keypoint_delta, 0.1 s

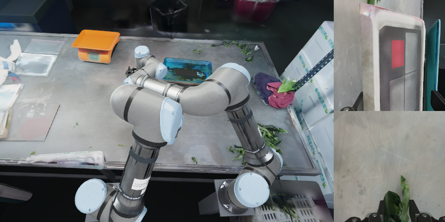R -127 896 732, -4 100 -1, -14 0 99, 38. L 80 845 676, 9 44 89, 4 -90 44, 88. Camera 935, 2 84 54, 100 -2 0

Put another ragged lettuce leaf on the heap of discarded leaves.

R492486502494500505495499496 L500500500500500500500500500
